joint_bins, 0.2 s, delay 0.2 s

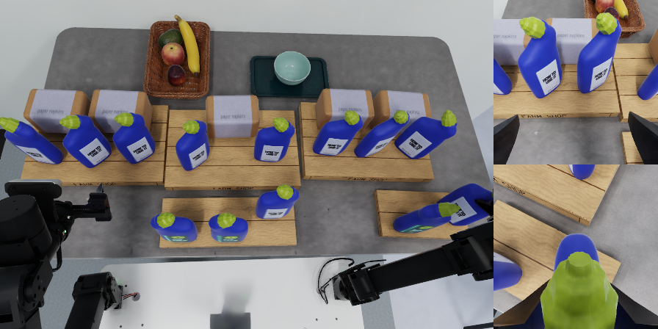R joints -73 119 117 -92 -31 -99, 191 -637 178, 45 21 -87, 41 -91 -1, 37. L joints 4 38 66 -65 5 3, 197 300 293, 78 -1 -62, -1 -100 -1, 87. Camera -7 8 932, 37 -7 -93, -4 -100 6

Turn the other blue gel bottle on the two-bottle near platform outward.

128 130 130 126 128 126 0 128 128 128 128 128 128 255
